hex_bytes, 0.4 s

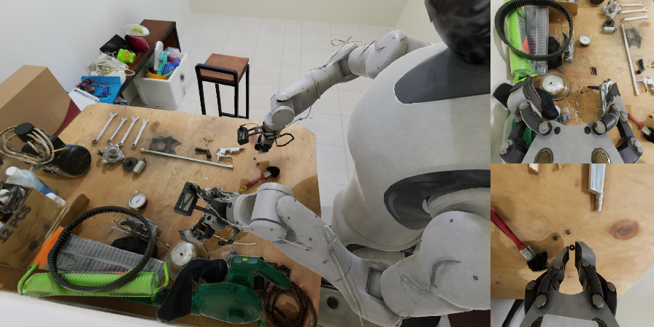R 65 768 602, -25 97 -1, -3 0 100, 10. L -141 584 241, -80 56 20, 24 -1 97, 120. Camera 812, 0 82 57, 100 0 0

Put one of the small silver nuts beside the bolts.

8048087F77FD8037FFFFF800800800800800800000
